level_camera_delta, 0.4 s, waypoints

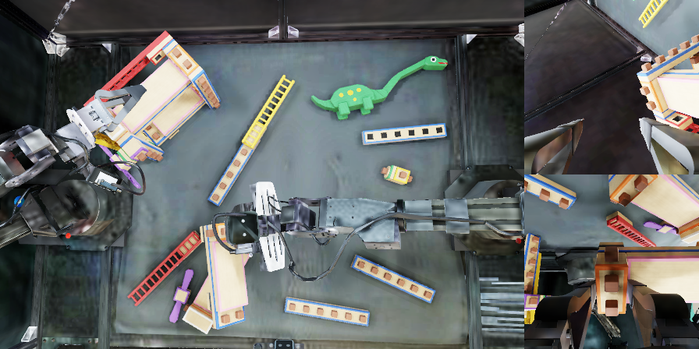R -97 676 -37, -79 60 -13, 12 -5 -99, 31. L -243 566 193, 71 39 58, -53 84 8, 53. Camera 862, -6 99 10, 100 6 0

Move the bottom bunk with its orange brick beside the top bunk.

R498500476510483495469 L500500501500501499501
